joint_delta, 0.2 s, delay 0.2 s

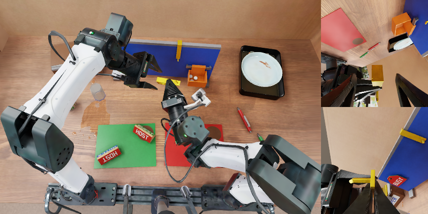R joints 51 84 23 71 35 64, 308 -29 254, 96 25 15, 22 -28 -93, 3. L joints -20 100 97 -65 39 -95, 328 17 253, 4 -70 -71, 91 -27 31, 57. Camera -47 1 799, 45 0 -89, 1 -100 1

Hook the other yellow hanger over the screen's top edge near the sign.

R500500500500500500497 L494506487523486484501
